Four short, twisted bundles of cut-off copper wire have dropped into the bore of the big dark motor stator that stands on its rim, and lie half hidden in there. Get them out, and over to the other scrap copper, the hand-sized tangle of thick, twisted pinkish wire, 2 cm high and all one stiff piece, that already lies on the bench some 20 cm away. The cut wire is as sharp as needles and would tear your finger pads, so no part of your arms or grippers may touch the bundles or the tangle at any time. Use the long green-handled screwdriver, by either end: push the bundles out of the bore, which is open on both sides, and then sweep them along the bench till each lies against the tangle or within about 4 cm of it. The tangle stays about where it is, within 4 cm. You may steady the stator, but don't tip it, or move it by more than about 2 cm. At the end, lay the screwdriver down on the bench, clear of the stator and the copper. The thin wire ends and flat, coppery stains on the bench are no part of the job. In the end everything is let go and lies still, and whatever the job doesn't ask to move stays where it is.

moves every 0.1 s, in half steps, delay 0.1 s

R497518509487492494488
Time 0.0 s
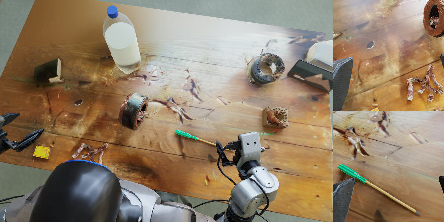C573 R549661281481565573598506519082e544655216 L410642285547558566582497443082e391634220

R491536520474484488488
R488548526464480485482
R488554526463478486488
R492556524461480484483
R493556523463480483488
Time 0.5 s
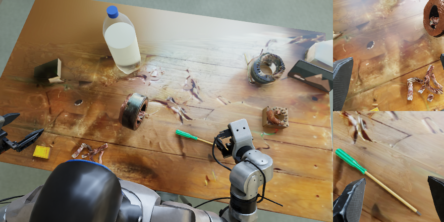C573 R546669285478580555595504532057e548650222 L410642285547558566582497443082e391634220

R494556520463478483484
R497556518463476483490
R500554514465472482489
R502552511468470483493
R507548503471466485494
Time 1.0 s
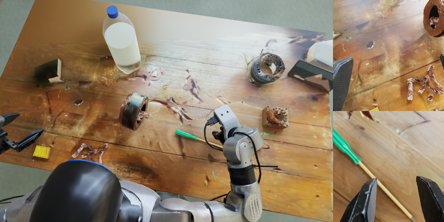C573 R543681290480594528587503549036e551643233 L410642285547558566582497443082e391634220

R511544498477464486500
R518536491484460489500e503478515
R520526487490456492500e505478504
R519516478497454499500
R520508475505454504500
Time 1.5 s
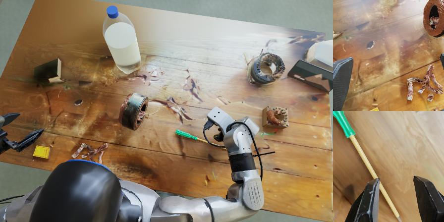C573 R546691286483598508569506572032e551639237 L410642285547558566582497443082e391634220

R523498473512458507500
R519488481516464511500
R517482489518470510500
R510482501513482506500
R508482502512486504500e504480495
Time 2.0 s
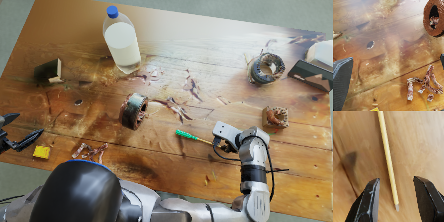C573 R550693278476597506547506588032e552638231 L410642285547558566582497443082e391634220

R511484498510488505500e504480495
R510490494509488506500
R507492496509490506500
R509490496509490503500
R511488498509490503500
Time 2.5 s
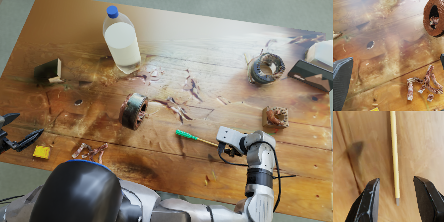C573 R551692275472596508538504592032e553636229 L410642285547558566582497443082e391634220

R512486500509492503500
R508486502507496503500
R506488506
R505488508
R504488509
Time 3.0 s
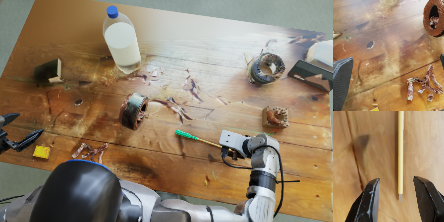C573 R552692273470595508534503594032e553636229 L410642285547558566582497443082e391634220

R502488511
R502488511
R504488509
R504488509
R504488509
R504490509
R504490509
R503492508
R501492509
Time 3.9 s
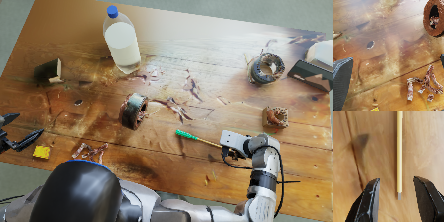C573 R553692274470595509534502594032e553636229 L410642285547558566582497443082e391634220

R501492509
R500494504
R500494504
R502494503
R502496503
R502496503
R502496503
R502496503
R502496503
R502496503
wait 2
